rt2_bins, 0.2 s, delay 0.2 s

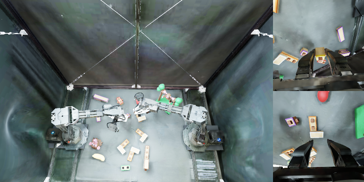R 156 -58 98, 0 -1 -100, 36 -93 1, 45. L 121 147 112, 10 21 -97, 26 94 23, 30. Camera -223 8 1241, 45 -1 -89, 1 -100 2

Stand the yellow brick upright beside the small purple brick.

0 128 128 128 128 128 128 62 115 108 114 109 110 100 255
